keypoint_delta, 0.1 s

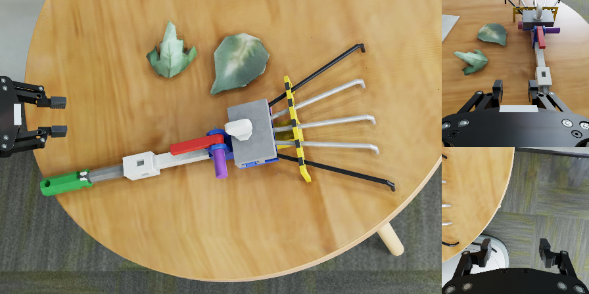R 102 589 212, -2 98 19, 100 1 6, 57. L -393 616 262, 81 58 11, 13 1 -99, 29. Camera 715, -28 91 31, 96 29 0

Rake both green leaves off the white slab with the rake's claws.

done
